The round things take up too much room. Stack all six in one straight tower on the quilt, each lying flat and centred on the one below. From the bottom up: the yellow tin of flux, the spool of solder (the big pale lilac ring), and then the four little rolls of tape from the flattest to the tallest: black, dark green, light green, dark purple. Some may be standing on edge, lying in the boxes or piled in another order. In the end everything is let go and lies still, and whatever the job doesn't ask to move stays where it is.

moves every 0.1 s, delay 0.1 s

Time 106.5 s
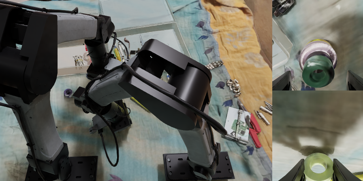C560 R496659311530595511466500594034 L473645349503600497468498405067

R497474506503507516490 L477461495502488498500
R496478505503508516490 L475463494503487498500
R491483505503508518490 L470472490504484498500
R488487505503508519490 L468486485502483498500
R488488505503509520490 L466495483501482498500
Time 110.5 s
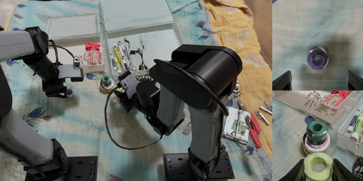C560 R485644339432535564568498573034 L436645337507600507527505404067

R491473506507500510490
R491474505506500510490
R491474505506500510490
R491474505506500510490
R491474505506500509490
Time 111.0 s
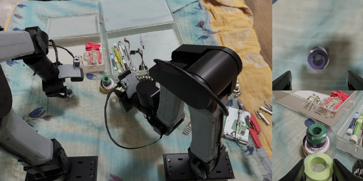C560 R485643339432535565569499573034 L435645337507599508527505404067

R491474505507500509490
R492476504506500508490
R493477504506499508490
R493478504506499508490
R493478504506499508490
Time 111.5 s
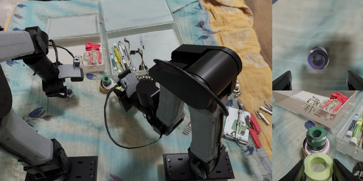C560 R484642339432533565569499573034 L435645337507599508527506404067

R493479503505499507490
R494480503505499507490
R494481503505499507490
R494481503505499507490
R494481503505499507490
R494482503505499506490
R494482502504499506490
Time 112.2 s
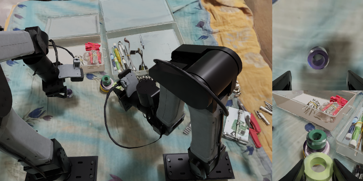C560 R484641340431531566569499573034 L435645337507599508527506404067

R494484502504499506490
R495485502504499505490
R495485502504499505490
R495486502503499505490
R495486502503499505490
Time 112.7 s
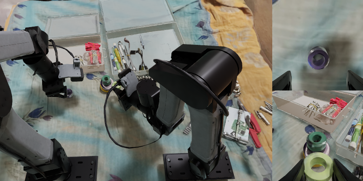C560 R484640340431530566569499572034 L435645337507599508527506404067

R495486502503499505490
R495486502504499505490
R495486502504499505490
R496487502503500504490
R497489501502500503490
R497490501502499503490
R496491500502499503490
R496490500502499503490
R497490501502499503490
R497490501502499503490
R497490501502499503490
R497490501502499503490
R497490501502499503490
R497491501502499503490
R497492501502500502490
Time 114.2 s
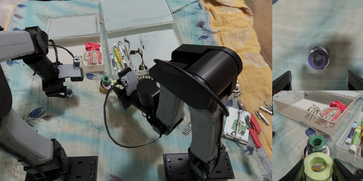C560 R483639340430528566569500573034 L435645337507599508527506404067

R498494500
R499495500
R499495500
R499496500
R499496500
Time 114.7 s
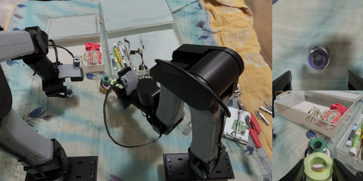C560 R483638340430527566569500573034 L435645337507599508527506404067

R499497500
R499497500
R494495504 L501512501
R489493509 L502524502
R482493515 L503533501
R480497515 L504538496497500499500
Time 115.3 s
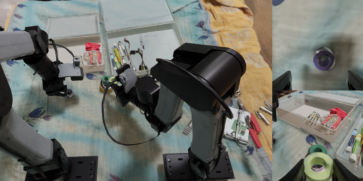C560 R480635343429524567569500573034 L435648339506599510527508404067

R484503511 L504532495497500499500
R487509508497500497490 L504521497
R490513507497500497490 L504513497
R490514506497501497490 L504511494
R493519504496501496490 L504511492496499499500
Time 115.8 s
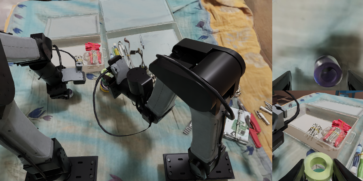C560 R473632349428521566568500573034 L435653340506599511527509404067

R496521502496501496490 L504511491496499499500
R498522502497501496490 L505511490496499499500
R499520501497501496490 L505511490496499499500
R500518500498501497490 L505511490495499499500
R500515500 L504511490495499499500
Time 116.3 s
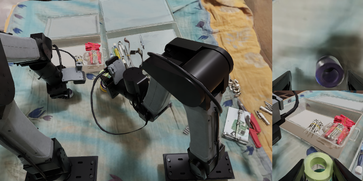C560 R472636350429525565568501574034 L435653341506599512527510404067

R500515500 L504511490495500499500
R500511500 L504511490495500499500
R500506500 L504511490495500499500
R499504500 L504511490495500499500
R499505500 L504511490495500499500
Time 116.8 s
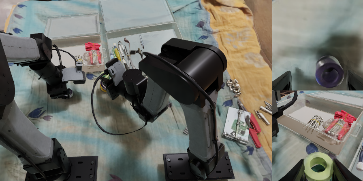C560 R472638349429525565568501574034 L435654340506599511527509404067

R500505500 L504510491496500499500
R500505500 L503506493
R500506500 L503503496
R500506500 L502501498
R500506500 L502501499
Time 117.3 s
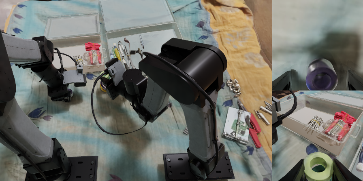C560 R472638349429525565568501574034 L435655338507599508528506404067

R500506500 L502501499
R500506500 L502501499
R500505500 L502501499
R500503500 L502501499
L502501499
hold
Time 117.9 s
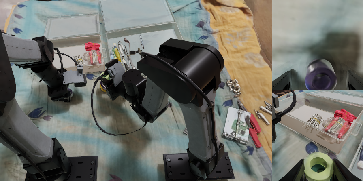C560 R472639349429526566568500573034 L436655338507599508527506404067

hold
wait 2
R502502501
R504504503
R504503502
R504502502
